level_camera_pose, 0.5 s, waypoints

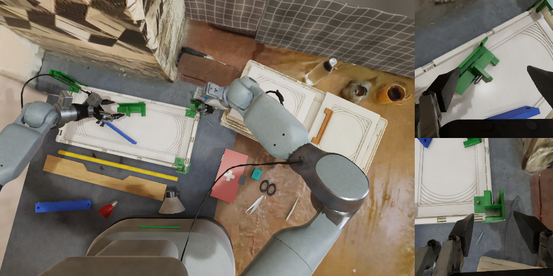R -48 927 222, -48 87 11, 22 -1 98, 53. L -406 993 218, 60 76 25, 65 -28 -70, 85. Camera 1137, -2 100 9, 100 2 0
R488732306452587511522499598053 L398748305560576525565472430085

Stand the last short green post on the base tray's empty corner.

L390756309530595508540495408085
